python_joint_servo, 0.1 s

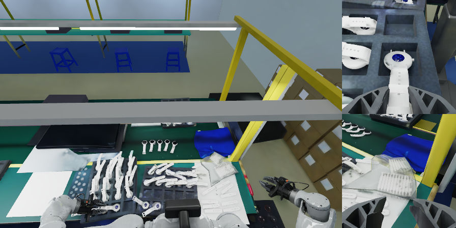R joints -146 -46 170 -101 33 26 78, 257 -511 273, 72 39 -57, 49 -87 3, 32. L joints 45 5 2 -69 -53 -48 -72, 196 454 56, 9 -73 -68, -99 -12 0, 19. Camera -82 51 1178, 71 -3 -71, -3 -100 1
right.servo_j([-2.551, -0.798, 2.970, -1.759, 0.581, 0.446, 1.364])
right.gripper.move(0.032)
left.servo_j([0.791, 0.084, 0.037, -1.205, -0.918, -0.835, -1.261])
left.gripper.move(0.019)

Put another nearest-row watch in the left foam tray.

left.servo_j([0.799, 0.064, 0.048, -1.181, -0.921, -0.851, -1.250])
left.gripper.move(0.000)
